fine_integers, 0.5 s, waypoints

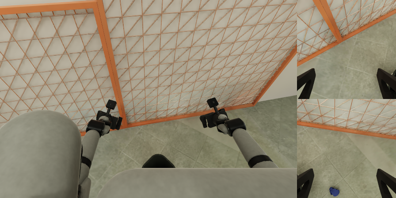R 561 -273 644, 70 9 -70, 27 -95 14, 89. L 555 270 634, 68 -11 -72, -28 -95 -12, 89. Base. Camera 65 60 1322, 68 1 -73, 0 -100 -1
56064,-27275,64359,28346,4831,11956,8933,55465,27043,63430,-28673,4836,-11664,8885,0,0,0

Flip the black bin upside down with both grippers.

49978,-26365,52583,29542,10921,11239,8933,49724,26351,52339,-29667,10797,-11129,8885,-11,-3,1
